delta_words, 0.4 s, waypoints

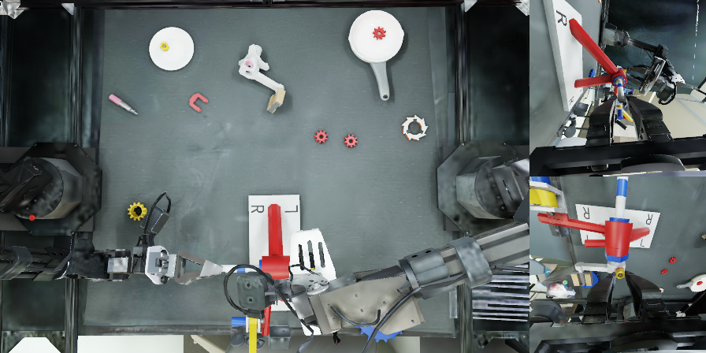R 75 654 -120, 2 100 3, -11 -3 99, 17. L -95 687 -131, 100 0 2, -1 -96 27, 14. Camera 832, -1 100 6, 100 1 0

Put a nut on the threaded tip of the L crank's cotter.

R left 3 up 1 cw 54 tipleft 2 close 17 L right 0 tipaway 0 close 5
